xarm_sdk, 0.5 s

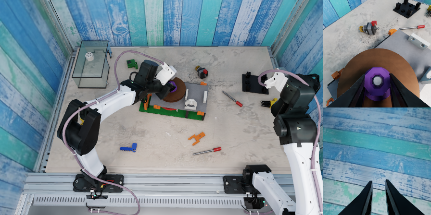R 242 -421 390, 67 -73 -13, 20 1 98, 18. L 388 12 156, 49 -63 -61, -79 -62 0, 32. Camera -177 29 949, 49 2 -87, 2 -100 -2
right.set_servo_cartesian([242.2, -421.4, 390.5, 97.4, 8.6, 43.4])
right.set_gripper_position(172)
left.set_servo_cartesian([387.9, 11.8, 156.3, -179.7, -52.8, -52.3])
left.set_gripper_position(303)

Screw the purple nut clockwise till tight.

right.set_servo_cartesian([242.1, -421.4, 390.4, 97.4, 8.6, 43.3])
left.set_servo_cartesian([387.0, 10.0, 154.4, -179.6, -52.7, -65.1])
left.set_gripper_position(0)
